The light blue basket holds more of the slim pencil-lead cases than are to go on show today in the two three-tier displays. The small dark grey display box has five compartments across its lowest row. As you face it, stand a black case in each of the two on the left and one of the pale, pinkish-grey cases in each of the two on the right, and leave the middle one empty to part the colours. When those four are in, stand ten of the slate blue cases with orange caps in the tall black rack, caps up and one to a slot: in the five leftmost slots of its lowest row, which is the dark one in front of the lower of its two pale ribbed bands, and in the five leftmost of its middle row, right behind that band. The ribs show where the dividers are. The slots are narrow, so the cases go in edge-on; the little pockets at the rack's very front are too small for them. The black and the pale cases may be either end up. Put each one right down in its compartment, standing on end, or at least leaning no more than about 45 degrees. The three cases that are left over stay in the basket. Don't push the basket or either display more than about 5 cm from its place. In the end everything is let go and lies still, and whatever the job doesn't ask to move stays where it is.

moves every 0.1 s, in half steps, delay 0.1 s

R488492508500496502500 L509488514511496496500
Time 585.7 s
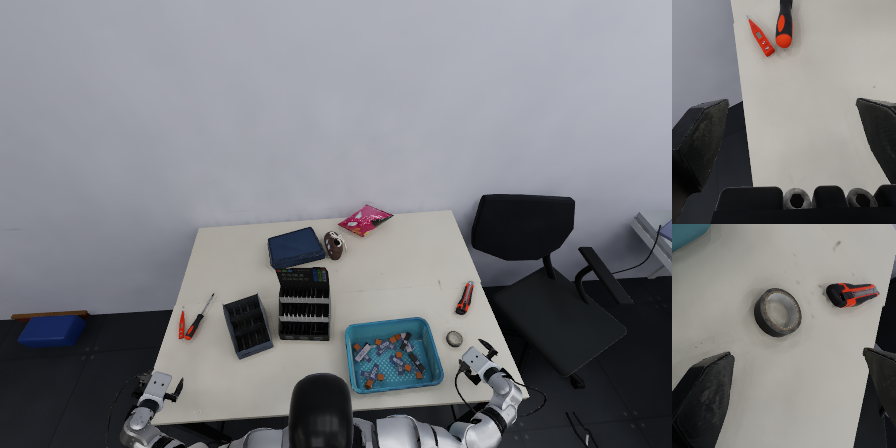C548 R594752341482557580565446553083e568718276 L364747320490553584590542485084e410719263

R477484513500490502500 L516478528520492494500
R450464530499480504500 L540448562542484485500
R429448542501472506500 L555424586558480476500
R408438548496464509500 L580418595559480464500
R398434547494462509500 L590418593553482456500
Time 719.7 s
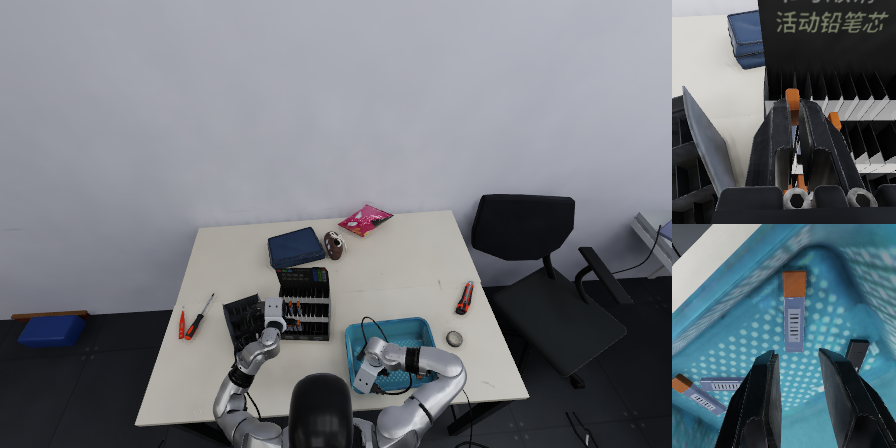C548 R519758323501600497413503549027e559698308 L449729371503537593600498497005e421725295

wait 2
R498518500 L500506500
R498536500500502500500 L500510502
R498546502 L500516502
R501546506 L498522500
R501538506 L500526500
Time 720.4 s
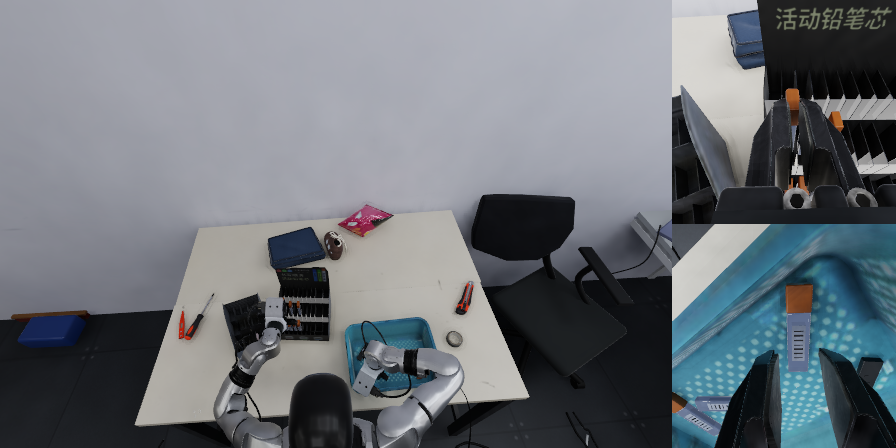C548 R518765322501600495413504550027e559701308 L449731371503537593600498497005e422726295

R501532506 L500524500
R501516506 L500516500
R499508506 L498508498
R499500504 L498504498
L498504498
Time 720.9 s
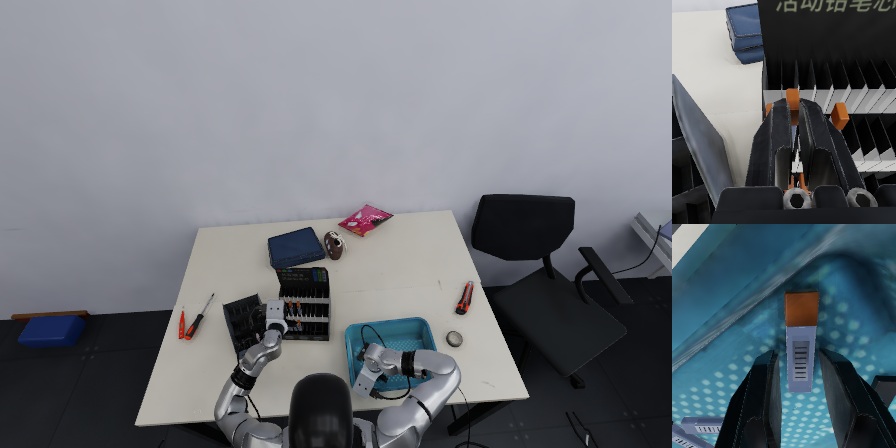C548 R518769322502600495413504550027e558704309 L449733371503537593600498498005e422727294

L498504498
hold
hold
hold
hold
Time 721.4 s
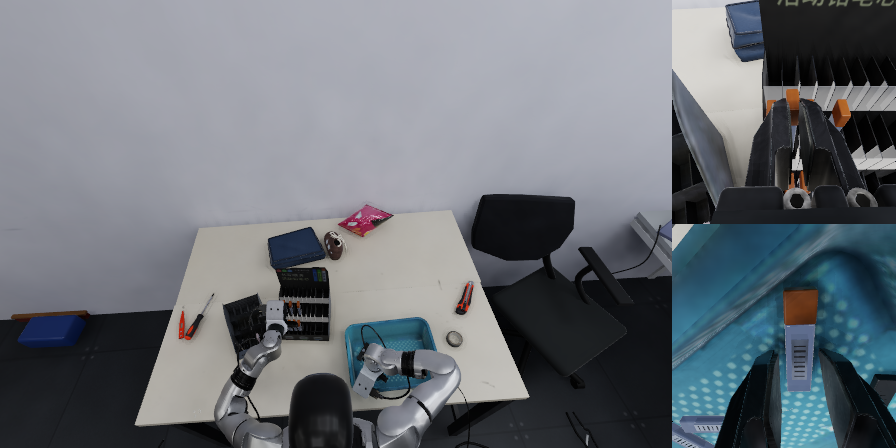C548 R518769323502600496413503550027e558704309 L449734371503537593600498498005e422728293

L500512500
L500526500
R500500500500500500473 L500538500
R500500500500500500473 L500542502
R500500502500500500486 L500528502500500500514
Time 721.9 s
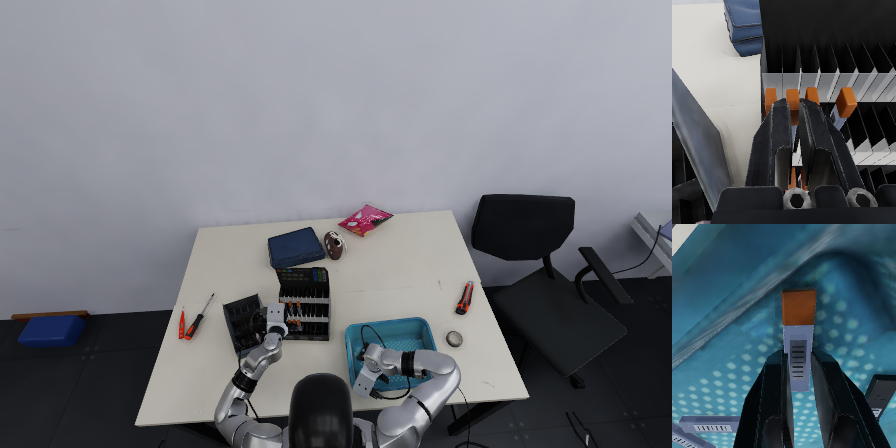C548 R518769323502600496413503550015e558704309 L448739371503537593600498498005e422729292

R500500502500500500486 L500514502500500500510
R500500500500500500486 L502506500500500500507
L502506500
R500490502 L501502496
R500478500 L500498492
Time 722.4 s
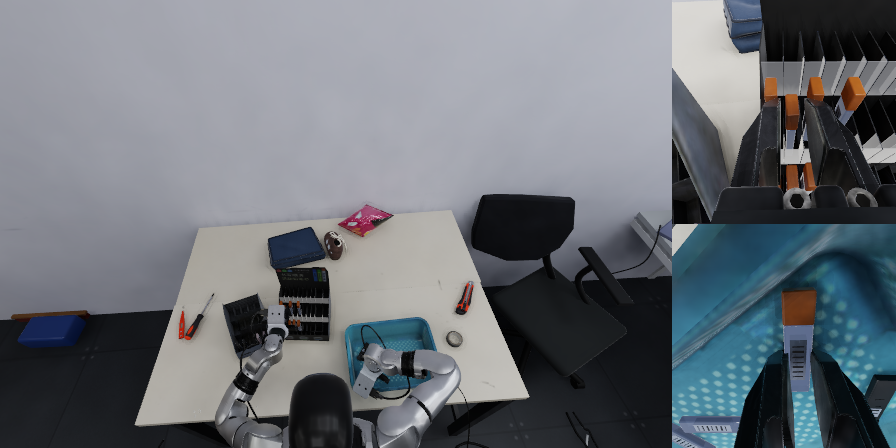C548 R518769323502600497413503550015e558703309 L448740371503536593600498498015e422730291

R492452507499508504490 L502484480
R484432509498516508490 L500470471
R459422530496540520490 L517462459499504485511
R439422546493560531490 L533462450498508471511
R428428560491580541490 L556468449497512450506
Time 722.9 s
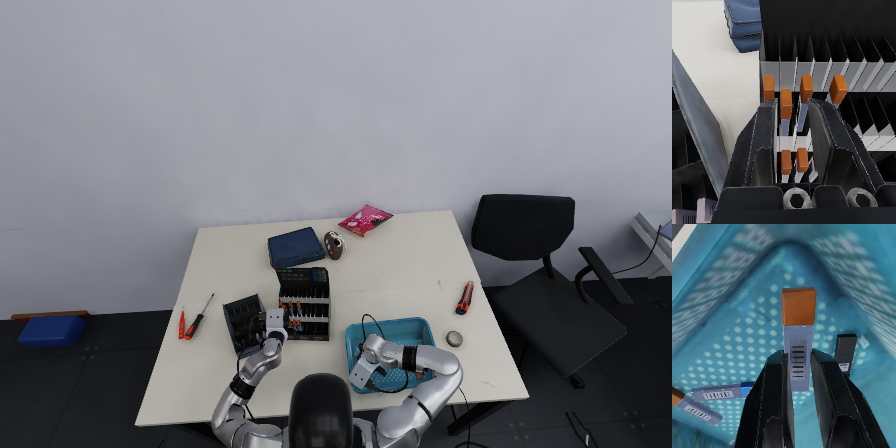C548 R512756328492600497423496564015e557699310 L451735364507537593600491496025e422731288

R426432566488590545490 L572474450495514438500
R425436570483592550490 L589478450492514423500
R425436574481592551490 L595478447492512416500
R426436576474588552490 L597480447490510416500
R427436572468584552490 L595482449489508420500
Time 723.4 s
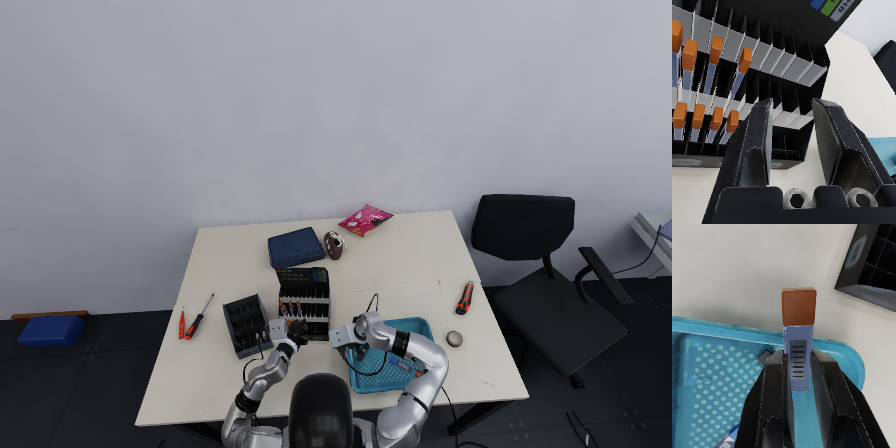C548 R494743343458591501481490598015e549701316 L469730354533530589579439491025e428739283

R446446560472564543490 L576488459491506439500
R462456545477546532490 L558492468493506458500
R482472527488524518490 L533496481496504481500
R491482512496510509490 L519500488498504491500
R499488506 L512504492
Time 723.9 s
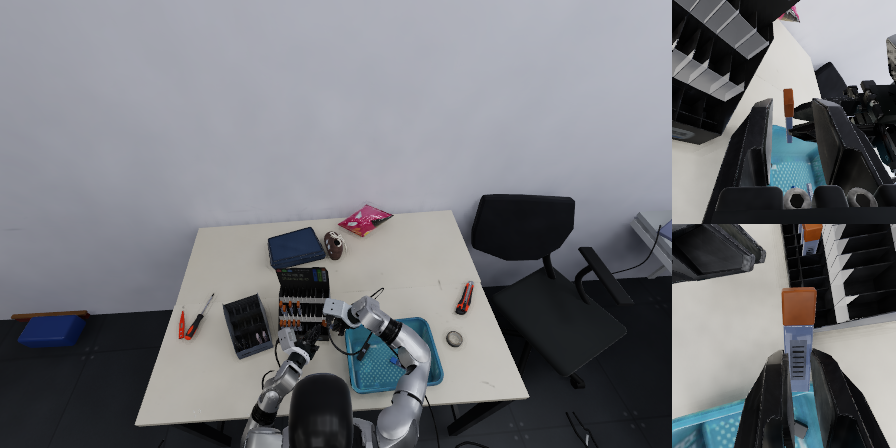C548 R486736352442581505515505599015e542704320 L478728349542522588557418493025e437745279

R497490503 L512504492
R498490502 L512502492
R498490502 L511504494
R498492502 L509502496
R498494502 L507502497
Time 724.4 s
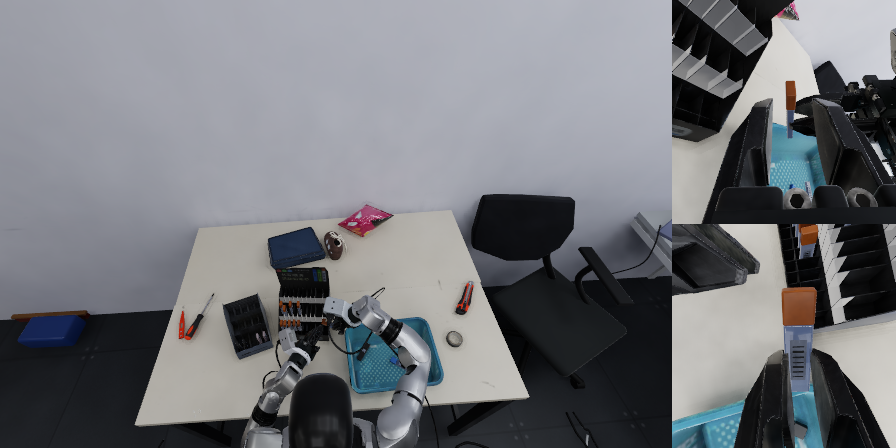C548 R486735353441580505515504599015e542704320 L479728348543522588556418493025e437746279

L505502497
hold
hold
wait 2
L509502516
L518506531
